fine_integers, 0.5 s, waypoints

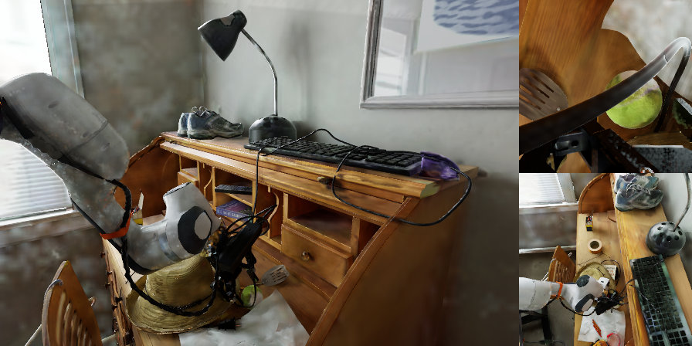R 729 -229 53, 40 -28 -87, -92 -8 -39, 68. Camera 246 -654 524, 76 61 -22, 63 -78 0
72878,-22881,5268,-21219,20685,-7644,6842

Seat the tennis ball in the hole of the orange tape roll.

74889,-22822,4748,-21202,20780,-7502,6329
